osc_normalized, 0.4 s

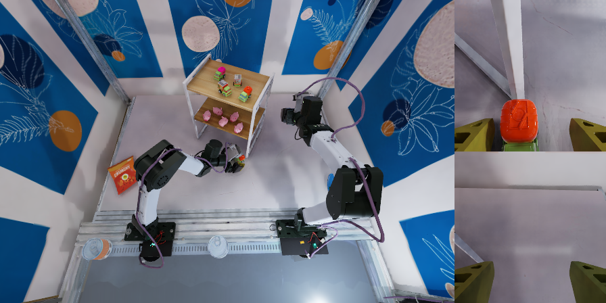R 456 -306 212, 86 1 -51, 1 -100 0, 57. L 317 -75 30, 25 -85 -46, -95 -30 3, 56. Camera -110 -12 850, 50 0 -87, -2 -100 -1

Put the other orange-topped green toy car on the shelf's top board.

[0.000, 0.000, 0.000, 0.000, 0.000, 0.000, -0.23, 0.019, 0.020, -0.028, 0.029, 0.013, 0.041, 0.02]
